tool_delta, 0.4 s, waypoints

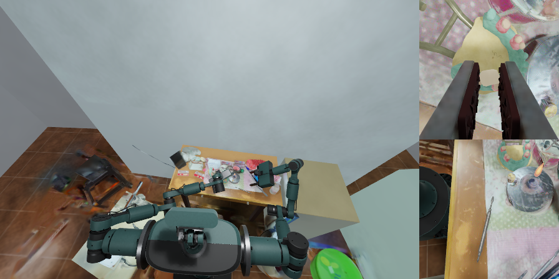R 274 982 469, -63 77 10, 16 1 99, 81. L 93 1103 530, 20 90 39, 86 -35 37, 9. Camera 1177, 0 78 63, 100 0 0

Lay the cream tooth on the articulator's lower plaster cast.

R500500500500500500498 L503502516500499499491
